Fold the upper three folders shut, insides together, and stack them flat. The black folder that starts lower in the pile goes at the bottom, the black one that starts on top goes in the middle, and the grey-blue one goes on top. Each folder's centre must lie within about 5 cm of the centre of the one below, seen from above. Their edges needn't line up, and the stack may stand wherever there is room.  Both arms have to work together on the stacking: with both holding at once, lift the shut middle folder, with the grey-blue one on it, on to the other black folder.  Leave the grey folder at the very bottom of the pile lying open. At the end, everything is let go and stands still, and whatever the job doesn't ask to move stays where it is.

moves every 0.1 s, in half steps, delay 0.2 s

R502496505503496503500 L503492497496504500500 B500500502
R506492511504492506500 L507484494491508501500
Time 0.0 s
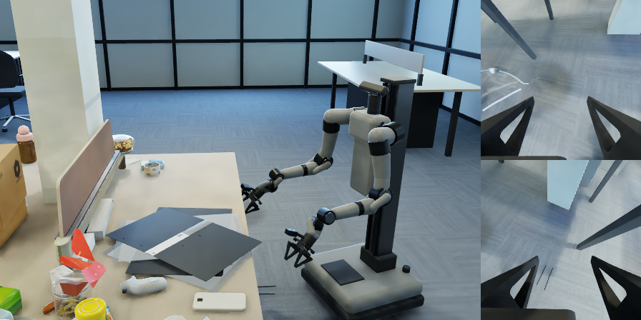C520 R501763778428568485461479590089e613708813 L551763649436568463467519592089e657708699

R511484528511484511495 L513468488481516499495
R516480536516476515495 L521458480473522498495
R519478544519472518493 L524450477468526498492
R526480544519470518500 L526450478468528500495
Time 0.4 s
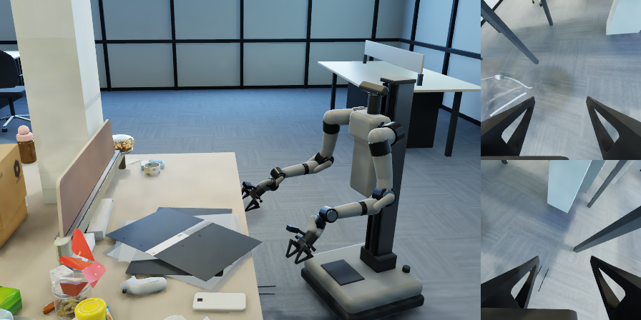C520 R502759783424563482455470584085e616707820 L553757648432563461475529592084e662707696

R525480546521470519494 L525450480468528498493
R523480545521472519500 L527452480467528496500
R520478548521472519493 L525446480467528498493
R521476545519472518495 L525444480467528498495
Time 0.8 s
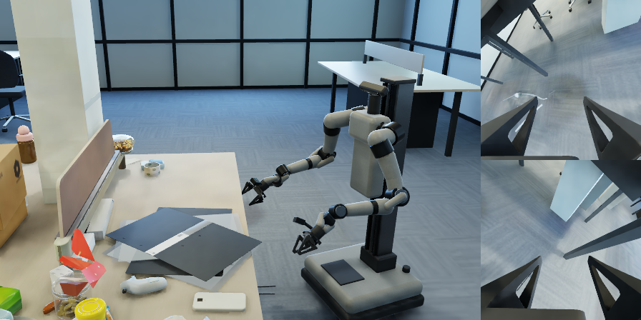C520 R506754791421555473445453569077e622703834 L557745644425553462491550586074e673703687

R521476545519472518494 L526440478467526498493
R522472543521472519500 L522434481467528498500
R520464542521470519493 L523428485467528498493
R516458543521470517495 L525424486465526497495e546454469
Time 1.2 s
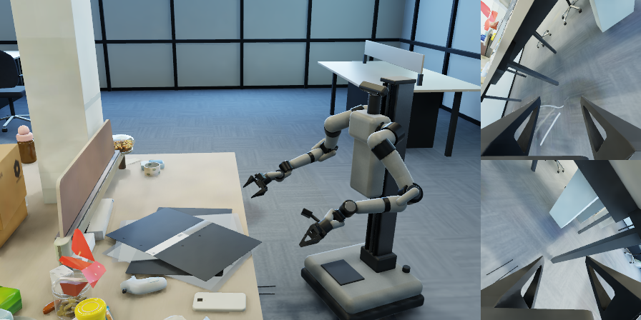C520 R510747800419546464441437551069e626697846 L561732641417544465506568573065e683696679

R513452544523476518493 L524420488465524497492e543454472
R512446541522480519495 L523420492465524497494
R510438540524486520491 L521414495465524495491
R507434543526490521494 L520412497465524495495
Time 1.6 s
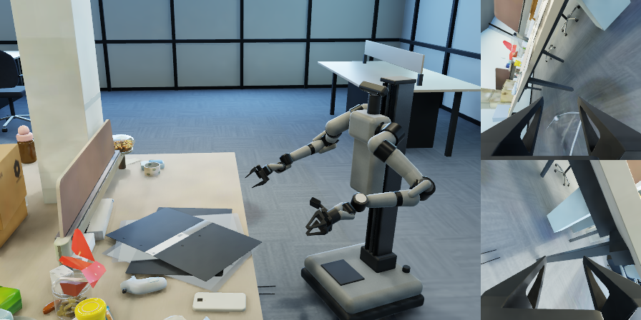C520 R511735809419540456445423531060e630689855 L566714637412535469515584552054e692687673

R504422538526488521492 L522410500467524496492
R504420540526490521495 L523414501468522494495
R502416539526490521491 L521418502470520495492
R502418539524490520494e527510496 L517420500470520495495
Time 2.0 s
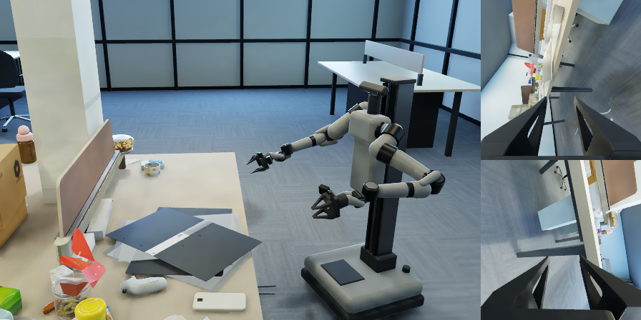C520 R510716819415533458458410513049e634684860 L570692635407528475522594525043e699680671

R497418542524492520492e519514490 L514444497478516496500
R495416547522494519495 L510464491486508497500
R493436536516496515495 L506492496495502496500
R495464524512498509500 L502496494
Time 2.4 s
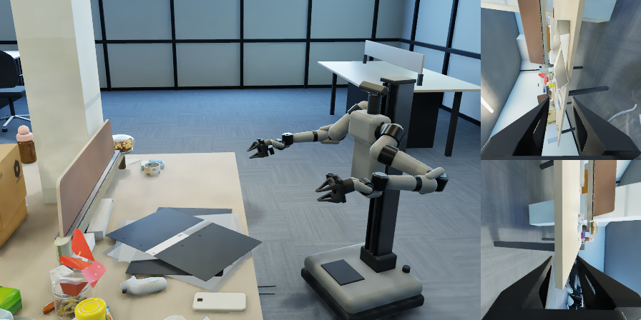C520 R510698826414527456473404494038e638684860 L572679636405526482525597507037e702678672

R499492508506498502500e500514489 L502502494
R500502506e502516490 L501502496
R497494507 L501502496
R499502504 L501502496
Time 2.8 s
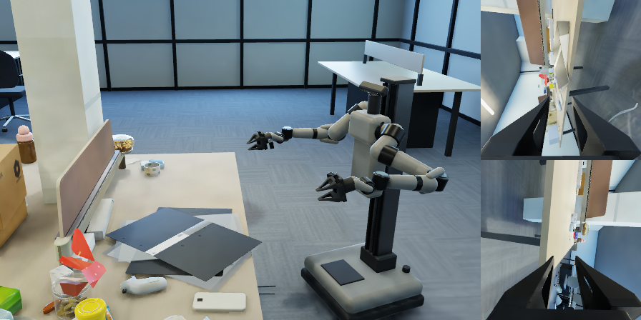C520 R510692829413525457478403489036e638684860 L572678635405526482525597507037e702678672

L501500496
hold
hold
hold
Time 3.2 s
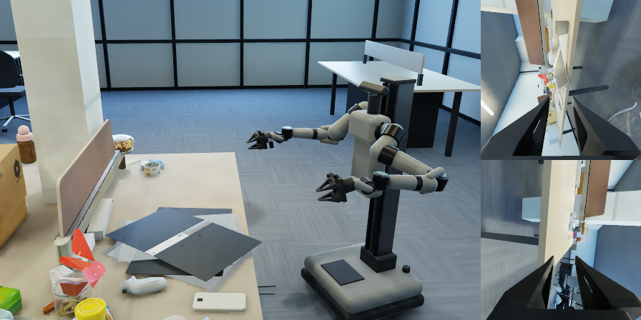C520 R510692829414525457477403489036e638685859 L573678635405526482526596506037e702678672

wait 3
B502504497
B504509494
B506513492
B508516491
B509517491
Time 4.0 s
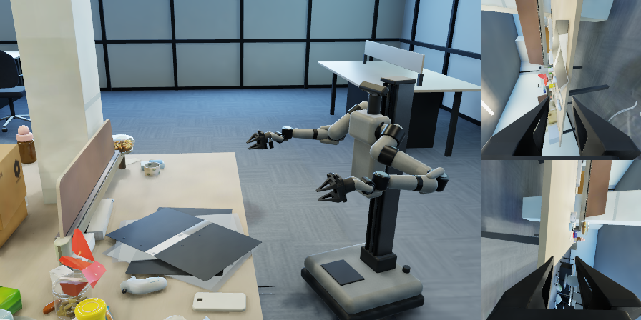C520 R510692829413525457477403489036e638685858 L572678634405526482526596506037e701678671

B509518491
B509518491
B509518491
B509518491
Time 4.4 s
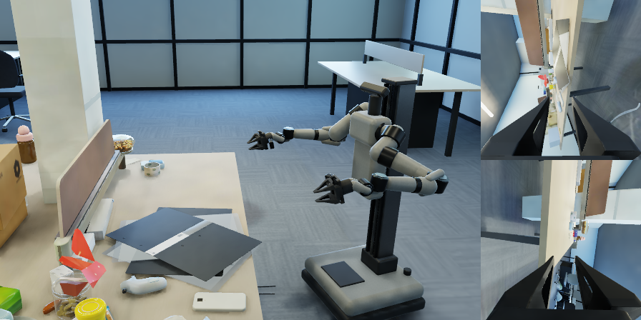C520 R511692827412525459477403489036e640685853 L569678631405526484526596506037e699678665

B509517491
B509517491
B509517491
B508517491
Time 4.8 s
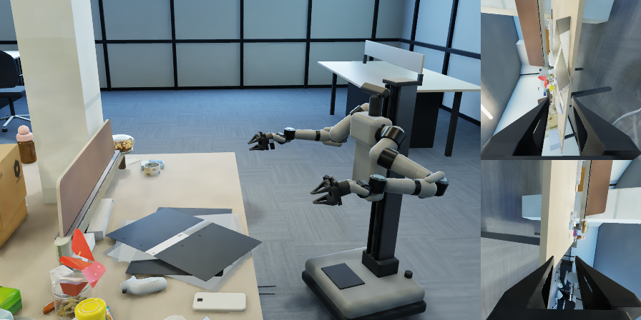C520 R511692825412525461477403490036e641685849 L565678628405526486526596505037e696678660

B508518491
B508518491
B509518491
B509518491
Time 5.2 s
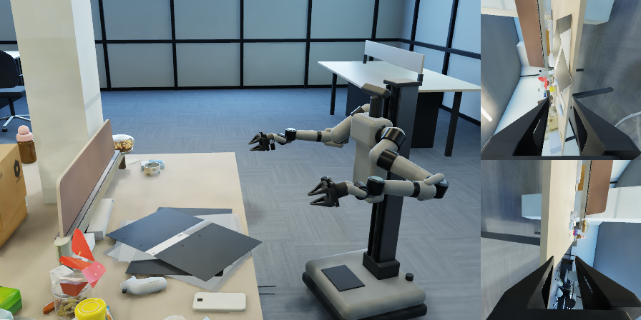C520 R512692824411525463476403490036e642685845 L562678625404526487526596505037e694678654

B509517491
B509517491
B509517491
B509517491
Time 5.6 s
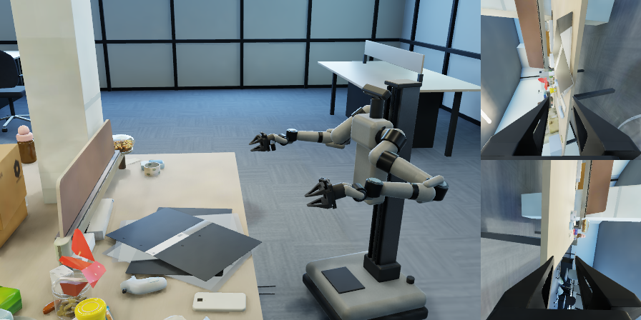C520 R513692822410525464476403491036e643685840 L559678622404526489526596504037e691678649

B509518491
B509518492
B508518491
B508518491
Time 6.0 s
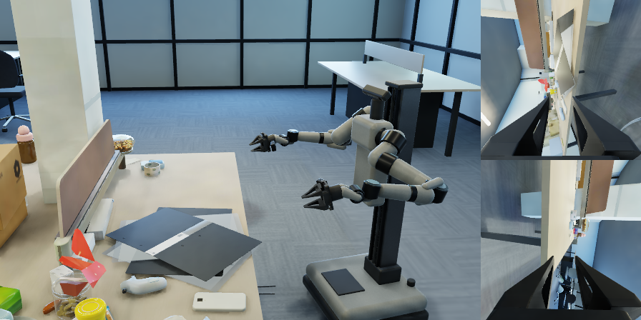C520 R513692820409525466476403491036e644685836 L556678620404526491526596504037e688678643

B508517491
B509517491
B509517491
B509517491
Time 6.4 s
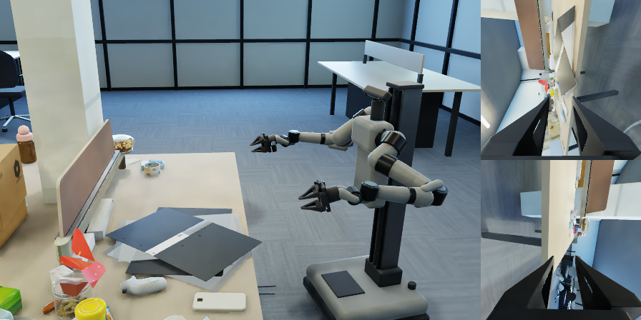C520 R514692818409525468476403492036e645685831 L552678617404526493526596503037e685678638

B509518491
B509518491
B509518491
B509518491
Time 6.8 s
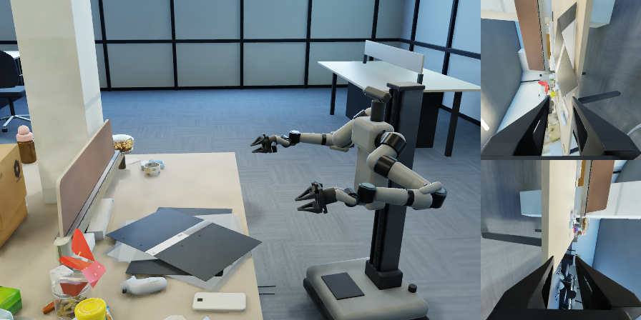C520 R515692816408525470476403492036e646685826 L549678614404526495526596503037e682678633

B508517491
B508517491
B508517491
B509517491
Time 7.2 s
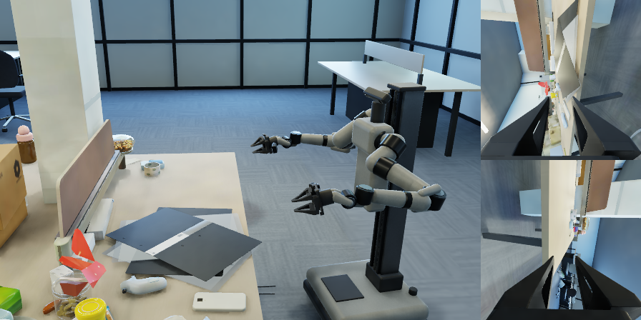C520 R515692814408525472476403493036e647685822 L545678612404526497526596502037e679678627

B509518491
B509518491
B509518491
B508518491
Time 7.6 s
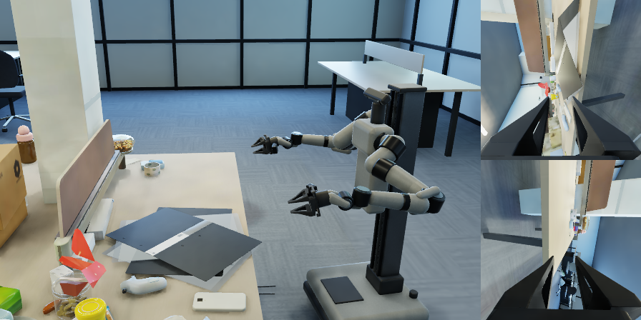C520 R516692812407525474475403493036e647685817 L542678609404526499526596501037e676678622

B508517491
B508517491
B509517491
B509518491
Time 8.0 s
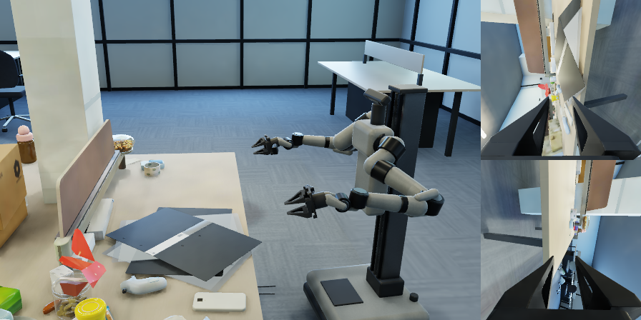C520 R516692810406525475475403494036e648685813 L538678607404526501526596501037e672678617

B509518491
B508518491
B508518491
B508517491
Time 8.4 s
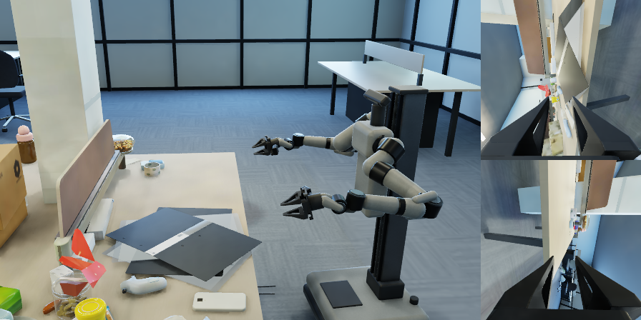C520 R516692808406526477475403494036e648685808 L535678604404526503526596500037e669678612

B509517491
B509517491
B509518491
B508518491
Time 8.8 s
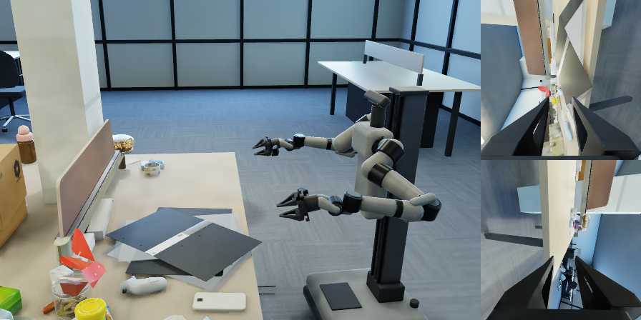C520 R517692806406526479475403495036e649685803 L531678602404526505526596500037e666678607

B508518491
B508518491
B509517491
B509517491
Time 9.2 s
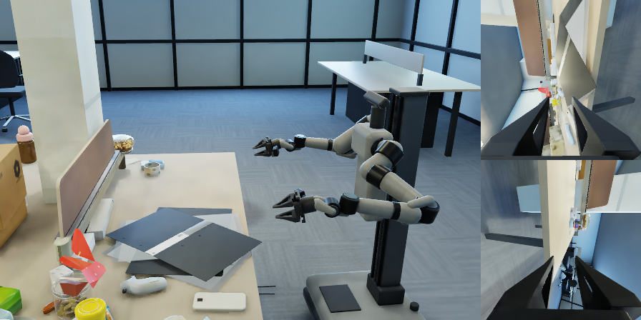C520 R517692804405526481475403495036e649685799 L527678600404526507526596499037e662678602

B509517491
B508518491
B508518491
B508518491
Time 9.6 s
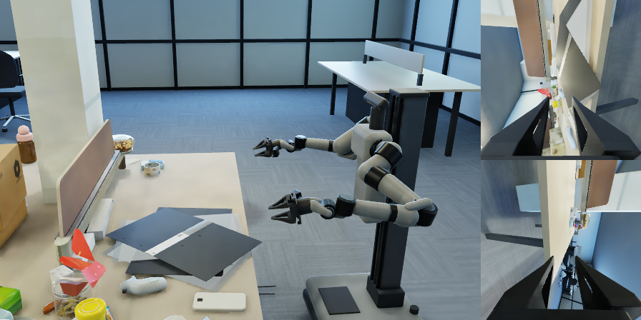C520 R517692802405526483475403496036e649685794 L523678598404526508526596499037e658678597

B509518491
B509517491
B509517491
B506513494
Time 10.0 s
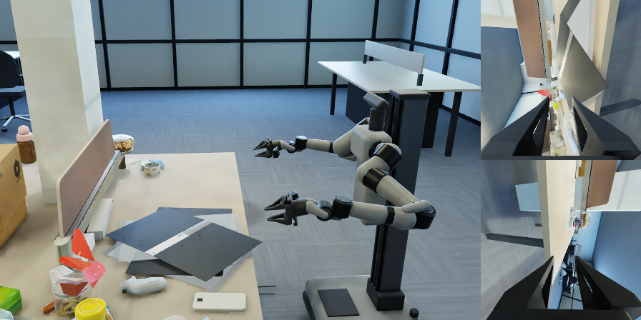C520 R518692800405526485475403496036e649685790 L520678595404526510526596498037e654678593

B504509497
B502505499
hold
hold
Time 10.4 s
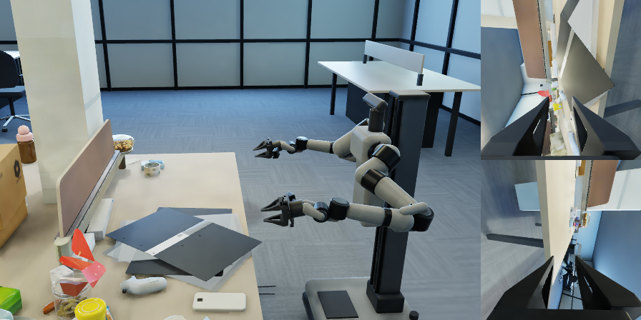C520 R518692798404526486475403496036e649685787 L517678594404526511526596498037e652678590

hold
L504514502500498504500
L506528504500494508500
L515564511501484518500
L525586513501478524500
L531600518503476524495
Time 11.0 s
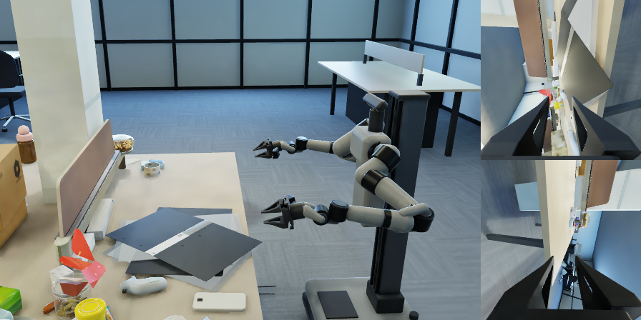C520 R518692798404526486475403496036e649685787 L518683594402519505519598498037e653680590

L527588512500476528495
L517556511499484522500e501542526
L508522502499488516500e502548534
L498496494499492512500
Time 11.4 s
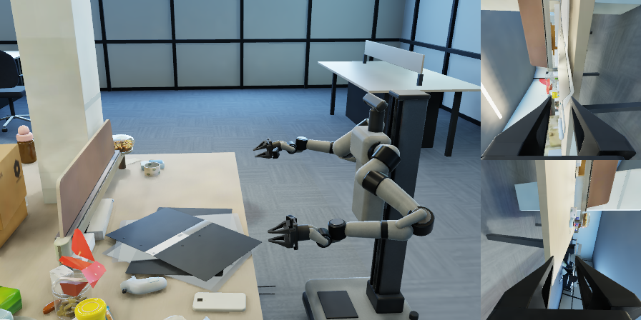C520 R518692798404526486475403496036e649685787 L524704599400505492505600501032e655685593

L500496496
L498492494
L498492496
L500494496
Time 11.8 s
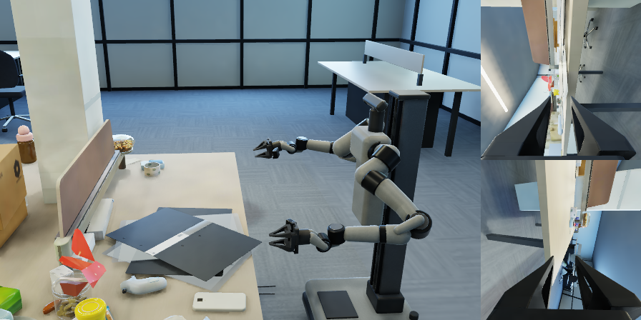C520 R518692798404526486475403496036e649685787 L524704598401501489501600501032e656689596

L500496496
hold
hold
hold
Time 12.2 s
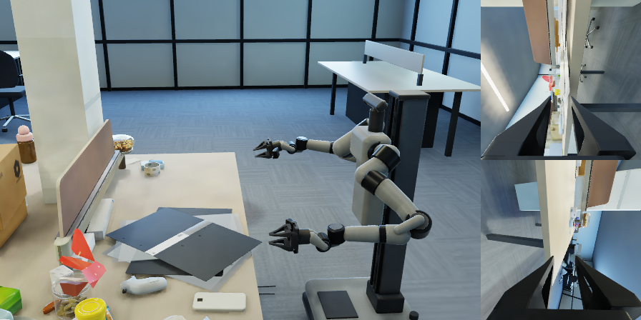C520 R518692798404526486475403496036e649685787 L524704598401500488500600500032e655689596

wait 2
L484498501
L470496502502498500500
L460492500e467520510
L458492496e469524516
L460500498
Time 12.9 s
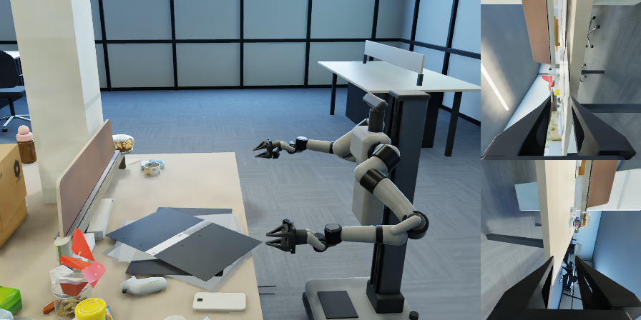C520 R517692798404526486475403496036e649685787 L520703597401499487499600500032e651690596

L462500502
L472490500
L484484499e493512510
L486486501e495514512
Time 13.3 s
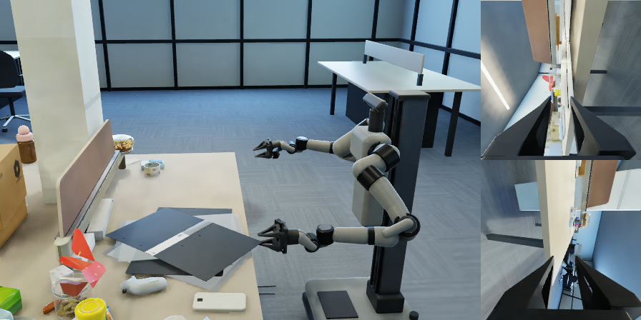C520 R518692798404526486475403496036e649685787 L513702596401499486499600501032e646693598

L482486499
L476486499
L474484501
L476492503
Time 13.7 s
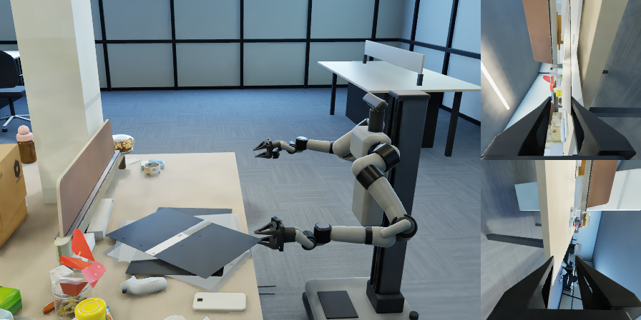C520 R518692798404526486475403496036e649685786 L510699595401499486499600501032e643694599

L476496503
L486498505500502498468
L494498506500502498468e498508508
L498500506500502498483e502508508
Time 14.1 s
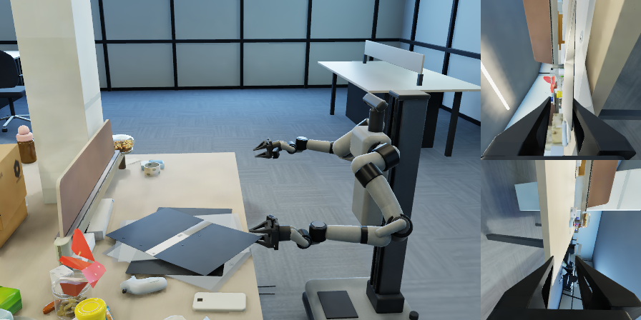C520 R518692798404526486475403496036e649685786 L506698594401499486499600501017e639694599

L500498506
L500498504
L500498504
L500498504
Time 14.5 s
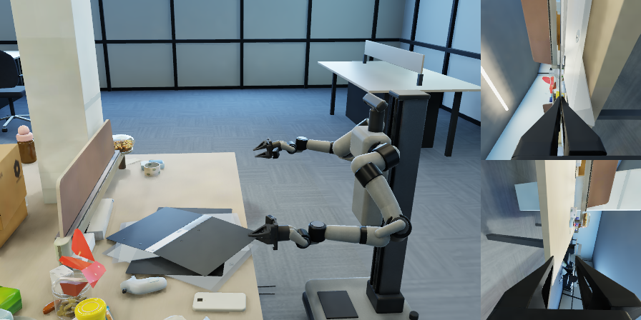C520 R518692798404526486475403496036e649685786 L505698594401500486500600501002e639694600

L500498504
L500500504
L500500504
hold
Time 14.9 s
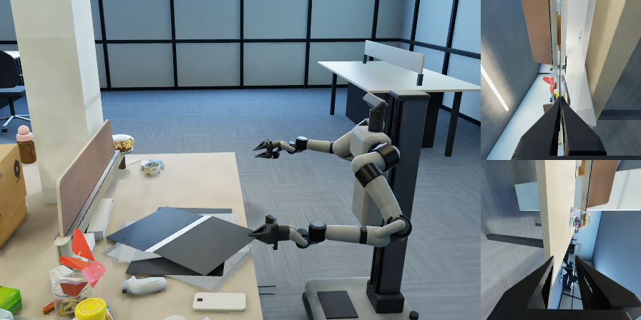C520 R518692798404526486475403496036e649685786 L505698594401500487500600501002e639694600

hold
hold
hold
hold
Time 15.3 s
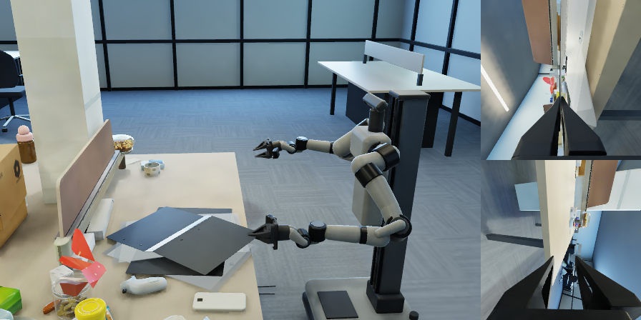C520 R518692798404526486475403496036e649685786 L505698595401500487500600501002e639694600

L498484504
L494468506
L486432507
L480402507
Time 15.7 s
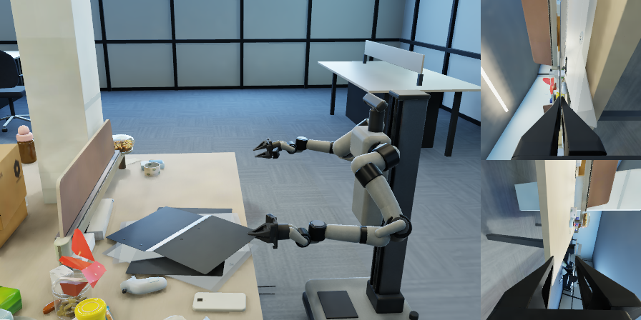C520 R517692798404526486475403496036e649685786 L505696596401501488501600501002e638694599

L471378512
L467374516
L461380520
L459384522
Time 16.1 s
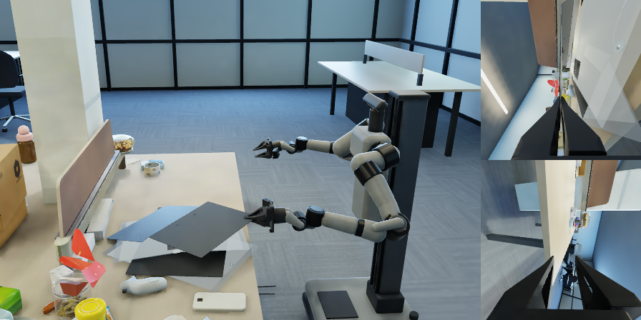C520 R517692798404526486475403496036e649685787 L500678600401502488502600501002e633690597

L454382525
L452380529
L448380529500498506498
L446384527500496506498
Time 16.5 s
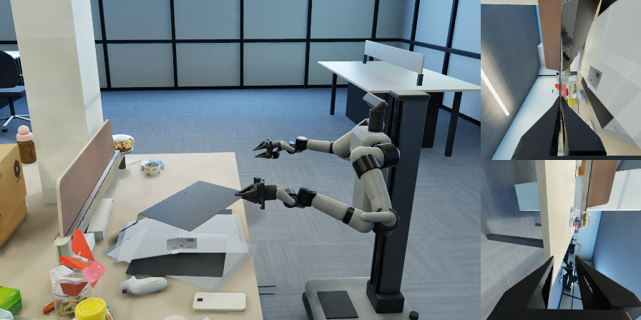C520 R518692798404526486475403496036e649685787 L491659607401503489503600501002e621683595

L446384527500496506498
L448384527500496508498
L463406516500496508498
L478432507500496508498
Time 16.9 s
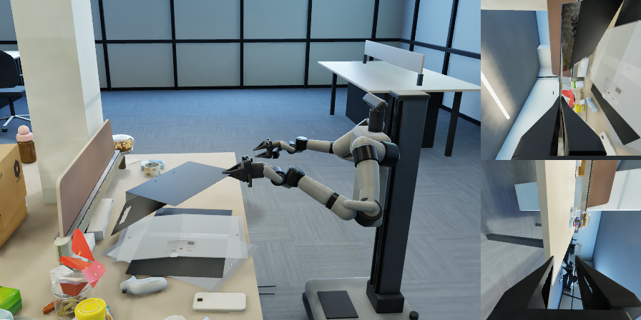C520 R518692798404526486475403496036e649685787 L480642615401504489504600501002e608675597

L490464497500496506498
L498480492502496504498
L501484490
L501482490
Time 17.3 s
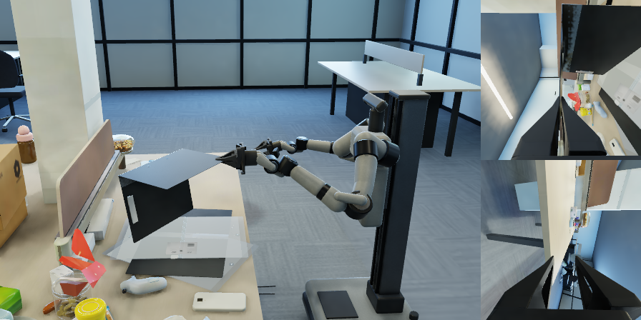C520 R518692798404526486475403496036e649685786 L477635617401503490503600500002e602671599

L503482490
L503482490
L500484492
L500486494
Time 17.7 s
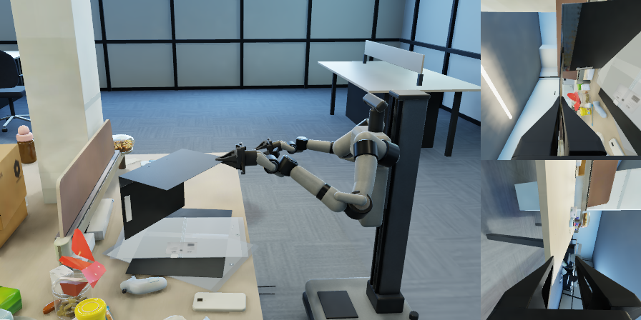C520 R518692798404526486475403496036e649685786 L477635617401503489503600501002e602671599

L500492494
L500496496
hold
hold
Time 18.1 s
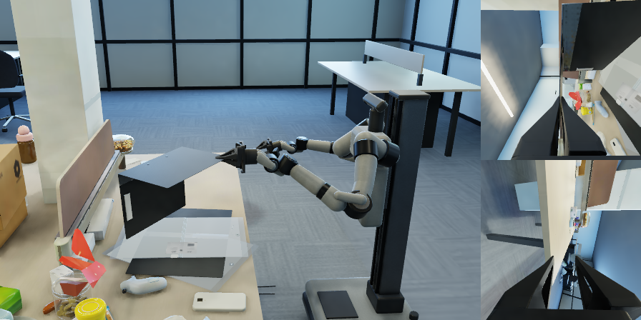C520 R518692798404526486475403496036e649685786 L477633616401501488501600501002e601671599

hold
hold
hold
L507500514500506500498
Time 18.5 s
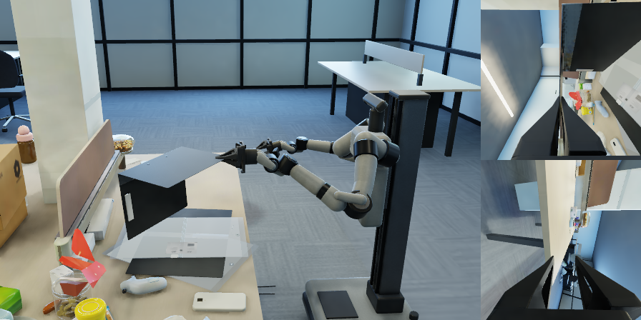C520 R518692798404526486475403496036e649685786 L477633616401501488501600501002e601671599

L515500527500512500498
L531504558500526500498
L540512578498534498498
L545516591498540498498
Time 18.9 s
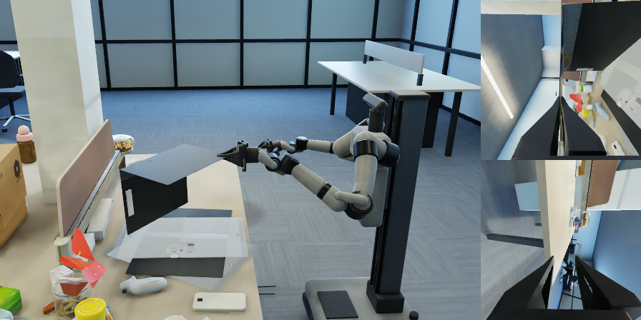C520 R518692798404526486475403496036e649685786 L480631621400499496499600502002e603672598

L545516591498542498498
L547514589498540498498
L549514589500540496498
L549512591500542498498
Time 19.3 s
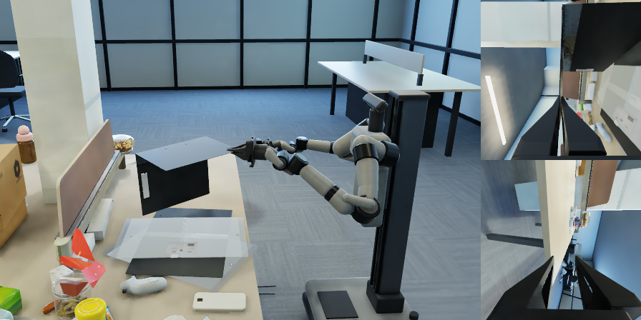C520 R518692798404526486475403496036e649685787 L489632639403499523499600501002e608674596

L549512591500542498498
L549512589500540498498
L551510589500540498498
L545518593500538498498e496494500
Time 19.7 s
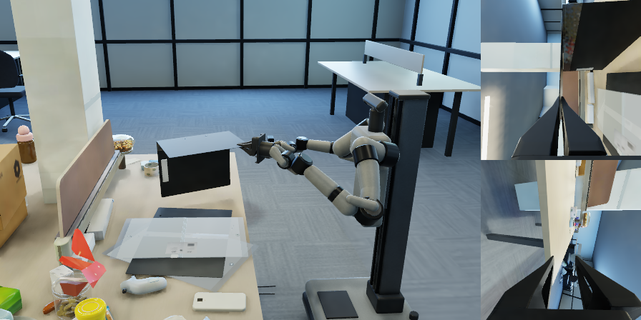C520 R518692798404526486475403496036e649685787 L499633656413500549500600500002e610675595

L541526596500538498498e490494505
L523540595500522498498
L507552591502508498498
L499558596
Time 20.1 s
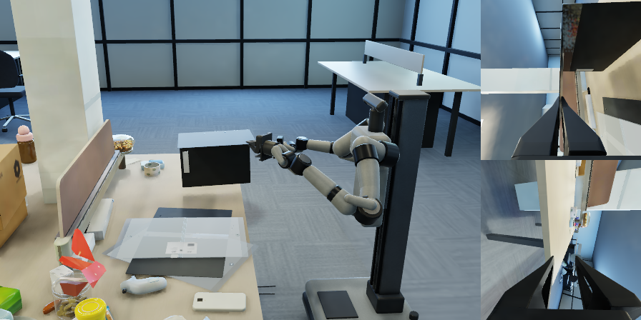C520 R518692798404526486475403496036e649685786 L506637675426500567500600499002e608676597

L499550600
L495556598
L493566596
L493580590
